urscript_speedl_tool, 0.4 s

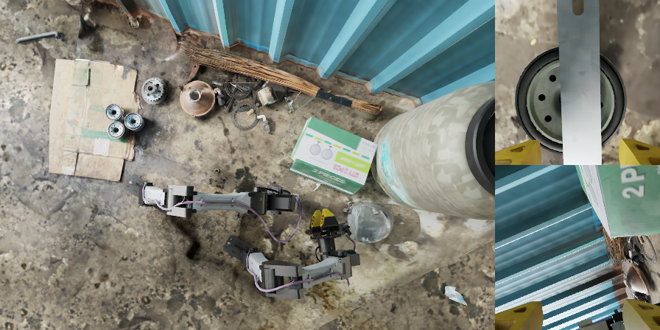R 260 1272 -108, -11 14 98, -32 93 -17, 45. L 114 1375 -69, 34 94 -2, -5 0 -100, 42. Camera 1467, 0 100 5, 100 0 0

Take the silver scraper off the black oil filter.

speedl(in_tool([0.000, 0.000, 0.000, 0.00, 0.00, 0.00]), a=5) # right
rq_move(132) # right
speedl(in_tool([-0.017, 0.000, 0.044, 0.00, 0.02, 0.00]), a=5) # left
rq_move(143) # left
